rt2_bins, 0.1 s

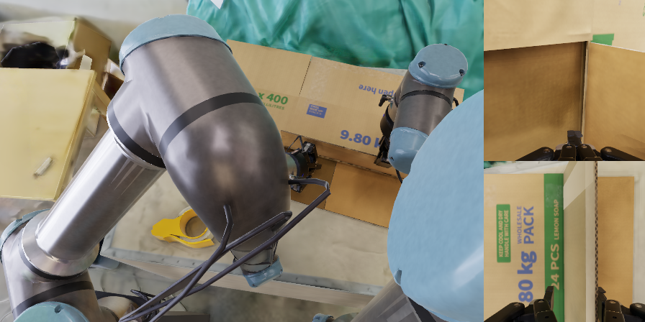R 463 -244 138, 0 0 -100, -98 22 0, 48. L 452 -102 49, 44 -48 -76, 80 -18 57, 1. Camera 86 -29 889, 39 13 -91, 14 -99 -8

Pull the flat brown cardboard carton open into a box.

0 128 128 128 128 128 128 128 129 126 125 127 128 128 255
